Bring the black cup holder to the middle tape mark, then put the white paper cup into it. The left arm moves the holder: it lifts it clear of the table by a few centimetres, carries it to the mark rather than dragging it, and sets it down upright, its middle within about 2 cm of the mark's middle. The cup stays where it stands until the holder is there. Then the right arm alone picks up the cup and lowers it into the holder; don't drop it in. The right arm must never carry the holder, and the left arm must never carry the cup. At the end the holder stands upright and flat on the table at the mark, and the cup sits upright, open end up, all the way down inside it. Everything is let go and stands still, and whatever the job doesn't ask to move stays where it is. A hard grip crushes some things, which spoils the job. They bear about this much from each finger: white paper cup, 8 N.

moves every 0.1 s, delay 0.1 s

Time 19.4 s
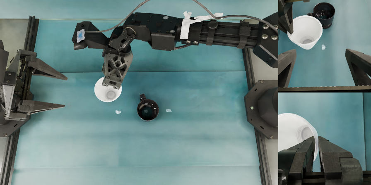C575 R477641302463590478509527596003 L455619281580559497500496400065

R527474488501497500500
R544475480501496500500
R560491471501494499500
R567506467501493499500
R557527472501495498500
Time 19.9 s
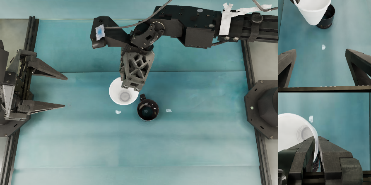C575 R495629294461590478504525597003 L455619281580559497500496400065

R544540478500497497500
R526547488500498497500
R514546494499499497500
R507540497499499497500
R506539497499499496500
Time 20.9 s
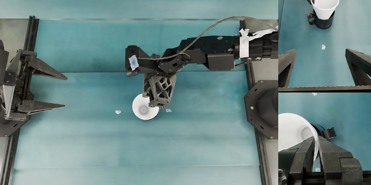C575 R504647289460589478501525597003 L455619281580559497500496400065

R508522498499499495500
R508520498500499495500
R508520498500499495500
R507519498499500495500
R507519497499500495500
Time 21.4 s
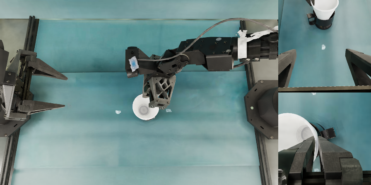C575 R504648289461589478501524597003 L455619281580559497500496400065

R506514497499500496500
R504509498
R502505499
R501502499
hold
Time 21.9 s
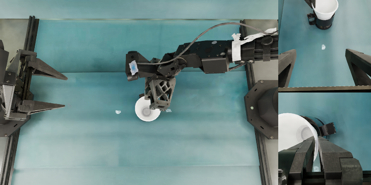C575 R506652289464590477501525597003 L455619281580559497500496400065

hold
R500500499500500500522
R501501499500500500522
R500500500500500500513
hold
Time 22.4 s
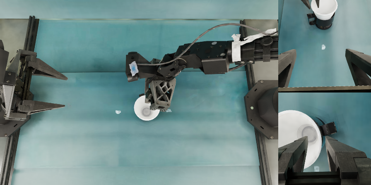C575 R506652288464591477501525597024 L455619281580559497500496400065

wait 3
R500492503501500502500
R502484505501501504500
R506468508501502507500
R508454510502503510500
R515444511501501504540
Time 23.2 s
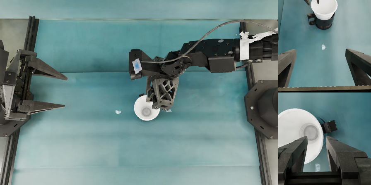C575 R507645289459589478501524597024 L455619281580559497500496400065

R521441508499499496540
R520448506499498494528
R514454506500499497509
R507471505
R501482504
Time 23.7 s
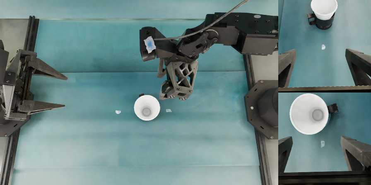C575 R515627291466591476501526597066 L455619281580559497500496400065

R498490504
R497492504
R497492504
R497491504
R498493503
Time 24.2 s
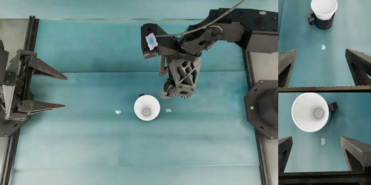C575 R515626291465591476501526597066 L455619281580559497500496400065

R499495502
R500498501
hold
hold
hold
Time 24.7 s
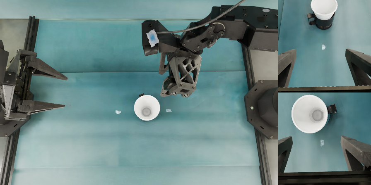C575 R515625292464590477501525597066 L455619281580559497500496400065

hold
hold
hold
hold
hold
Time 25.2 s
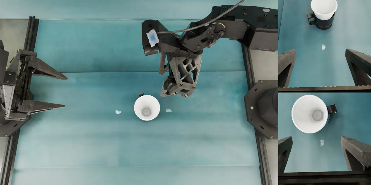C575 R515625292464590477501525597066 L455619281580559497500496400065

hold
hold
hold
hold
hold
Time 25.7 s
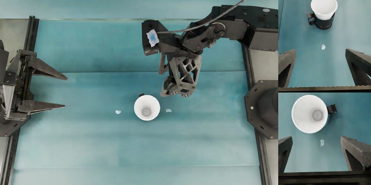C575 R515625292464590477501525597066 L455619281580559497500496400065

done
